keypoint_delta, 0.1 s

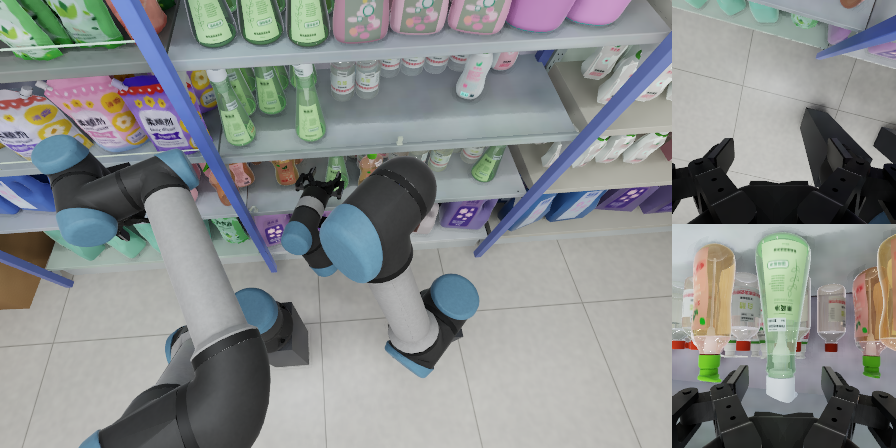R -49 843 604, 23 30 92, -97 1 24, 67. L -477 728 356, 0 100 -2, 95 1 31, 85. Camera 1029, -2 89 45, 100 2 0

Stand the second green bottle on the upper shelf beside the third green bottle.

R495512530516499487530498501 L500500500500500500500500500
